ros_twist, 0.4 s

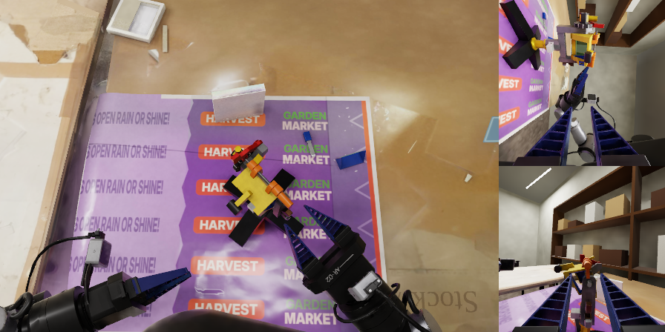R 316 -53 198, 50 76 42, 81 -58 8, 44. L 193 114 183, 61 -79 -2, 8 3 100, 31. Camera 153 -4 862, 34 7 -94, 21 -98 0

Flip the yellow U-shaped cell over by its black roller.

right_twist: {linear: {x: 0.047, y: -0.032, z: -0.034}, angular: {x: -0.49, y: -0.43, z: 0.32}}
right_gripper: {position: 0.077}
left_twist: {linear: {x: 0.026, y: -0.010, z: 0.092}, angular: {x: -0.10, y: -0.17, z: -0.58}}
left_gripper: {position: 0.032}
